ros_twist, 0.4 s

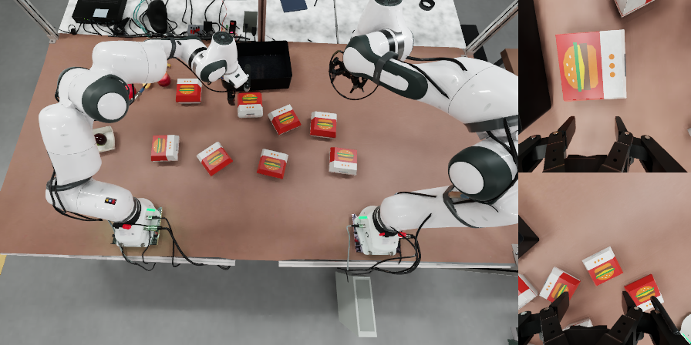R 481 -316 323, 1 -1 -100, -53 -85 1, 78. L 553 135 109, 1 -1 -100, -100 -2 -1, 59. Camera -143 -2 1133, 30 0 -95, 3 -100 1

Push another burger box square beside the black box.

right_twist: {linear: {x: -0.014, y: 0.093, z: -0.071}, angular: {x: 0.01, y: 0.00, z: -0.16}}
right_gripper: {position: 0.072}
left_twist: {linear: {x: -0.082, y: 0.051, z: 0.000}, angular: {x: 0.01, y: 0.01, z: -0.36}}
left_gripper: {position: 0.059}
